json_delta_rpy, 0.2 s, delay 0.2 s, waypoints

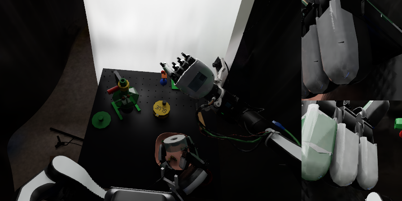R 547 -51 237, 34 78 -53, -1 -56 -83, 30, tips 38 100 70, 40 44 75, 24 75 5, 40 72 -8, 55 71 -20. L 363 -90 82, 92 34 -19, 36 -93 6, 71, tips 15 -120 83, 15 -24 86, 14 -73 18, 31 -74 7, 48 -74 -3. Camera 138 -16 740, 51 3 -86, 7 -100 1

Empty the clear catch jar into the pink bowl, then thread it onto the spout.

{"right": {"position": {"x": 0.6, "y": -0.7, "z": -0.4}, "rotation": {"roll": -0.3, "pitch": -0.2, "yaw": 0.1}, "grip": 0.38, "thumb": {"thumb_x": 0.0, "thumb_y": -0.9, "thumb_z": -0.1}, "index": {"index_x": 0.0, "index_y": 1.0, "index_z": -0.3}}, "left": {"position": {"x": 28.4, "y": 22.2, "z": 30.0}, "rotation": {"roll": -6.5, "pitch": 12.6, "yaw": -1.0}, "grip": 0.28, "thumb": {"thumb_x": 0.0, "thumb_y": -0.1, "thumb_z": 0.0}, "index": {"index_x": 0.0, "index_y": 0.1, "index_z": 0.0}}}
